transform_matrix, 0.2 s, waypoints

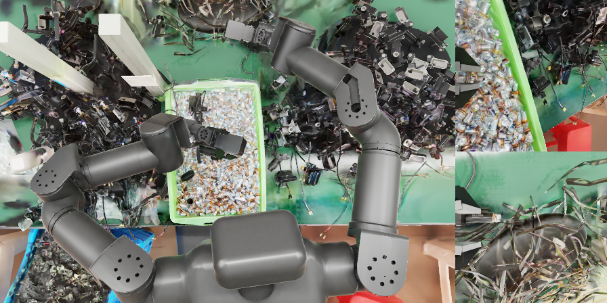R 634 -72 106, 42 25 -87, 89 -31 34, 36. L 273 10 142, -22 -53 -82, -93 37 1, 15. Camera 190 36 1321, 7 -1 -100, -8 -100 0
right matrix: 0.183 0.887 0.424 0.634 0.917 -0.309 0.251 -0.072 0.353 0.343 -0.870 0.106; gripper: 0.036
left matrix: -0.296 -0.929 -0.222 0.273 -0.766 0.369 -0.526 0.010 0.570 0.015 -0.821 0.142; gripper: 0.015

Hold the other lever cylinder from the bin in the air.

right matrix: 0.286 0.843 0.455 0.609 0.836 -0.452 0.313 -0.055 0.469 0.291 -0.834 0.162; gripper: 0.038
left matrix: -0.303 -0.929 -0.214 0.244 -0.762 0.371 -0.531 0.012 0.572 0.002 -0.820 0.157; gripper: 0.000
